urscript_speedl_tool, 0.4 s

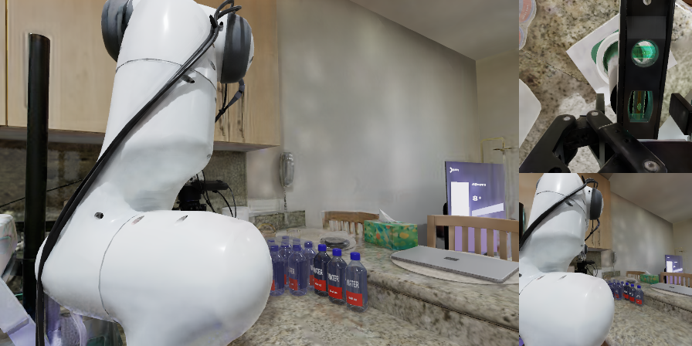R -225 168 856, 0 100 1, -43 0 -90, 65. Camera 417, 0 -3 100, 100 3 0

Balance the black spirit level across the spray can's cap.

speedl(in_tool([0.001, 0.000, -0.129, 0.00, 0.01, 0.00]), a=5)
rq_move(22)
